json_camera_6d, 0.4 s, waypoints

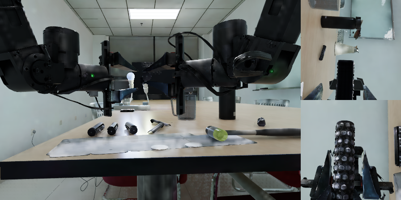R -4 -53 451, -88 1 47, 1 100 0, 20. L -41 -51 490, 75 -3 66, -3 -100 -1, 41. Camera 97, -1 -100 -2
{"right": {"position": [-0.004, -0.053, 0.451], "rotation": [0.469, -0.007, 0.883, 0.009, 1.000, 0.003], "gripper": 0.020}, "left": {"position": [-0.041, -0.051, 0.490], "rotation": [-0.659, 0.011, 0.752, -0.028, -1.000, -0.010], "gripper": 0.041}}

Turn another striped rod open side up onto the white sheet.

{"right": {"position": [-0.004, -0.053, 0.451], "rotation": [0.469, -0.007, 0.883, 0.008, 1.000, 0.004], "gripper": 0.000}, "left": {"position": [-0.019, -0.052, 0.490], "rotation": [-0.671, 0.010, 0.741, -0.024, -1.000, -0.009], "gripper": 0.042}}
